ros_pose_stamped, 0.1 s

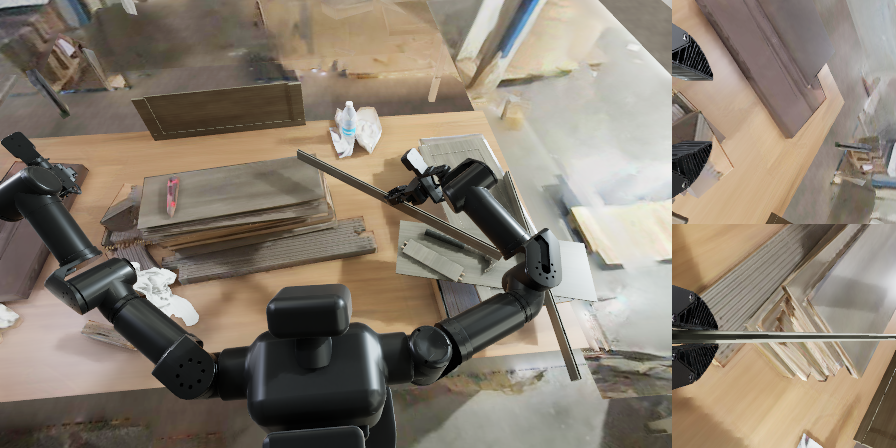R 551 -260 327, 41 54 -74, 78 -63 -3, 12. L 583 729 485, 54 54 -64, 71 -70 0, 55. Camera -175 -42 1289, 55 -3 -83, -8 -100 -2
right_pose: {position: {x: 0.5509, y: -0.2603, z: 0.3273}, orientation: {x: -0.842, y: -0.397, z: -0.322, w: 0.169}}
right_gripper: {position: 0.0117}
left_pose: {position: {x: 0.5830, y: 0.7289, z: 0.4851}, orientation: {x: -0.837, y: -0.350, z: -0.390, w: 0.160}}
left_gripper: {position: 0.0546}

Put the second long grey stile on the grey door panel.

right_pose: {position: {x: 0.5331, y: -0.4011, z: 0.2991}, orientation: {x: -0.893, y: -0.268, z: -0.340, w: 0.121}}
right_gripper: {position: 0.0000}
left_pose: {position: {x: 0.5829, y: 0.7289, z: 0.4851}, orientation: {x: -0.837, y: -0.350, z: -0.390, w: 0.161}}
left_gripper: {position: 0.0550}
